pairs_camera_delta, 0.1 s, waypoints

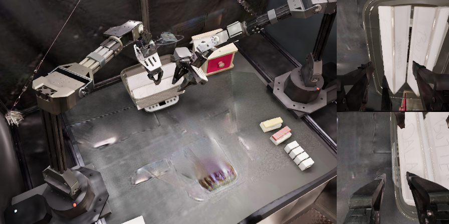R 32 -98 1051, -64 65 41, -42 -74 52, 33. L -56 -131 1024, 20 57 80, -41 -69 59, 63. Camera 928, 0 -57 -82

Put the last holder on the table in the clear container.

R: position x=+7 y=-22 z=-26 rotation rx=+0.2 ry=-0.1 rz=+0.1 grip=+1 | L: position x=-63 y=-9 z=-35 rotation rx=+0.6 ry=-0.3 rz=-0.5 grip=+1
